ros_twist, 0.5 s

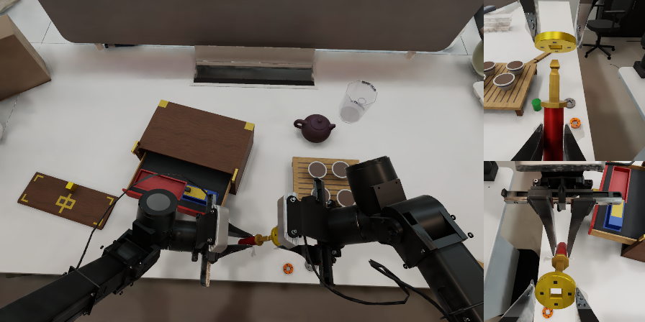R 278 -75 199, -2 73 -68, 100 2 0, 34. L 277 -8 136, 1 -97 -26, -100 -2 0, 16. Camera 154 -3 750, 44 2 -90, 5 -100 0

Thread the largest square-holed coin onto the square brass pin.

right_twist: {linear: {x: 0.000, y: 0.008, z: -0.008}, angular: {x: -0.04, y: -0.01, z: -0.02}}
right_gripper: {position: 0.000}
left_twist: {linear: {x: 0.000, y: 0.000, z: 0.000}, angular: {x: 0.00, y: 0.00, z: 0.00}}
left_gripper: {position: 0.000}
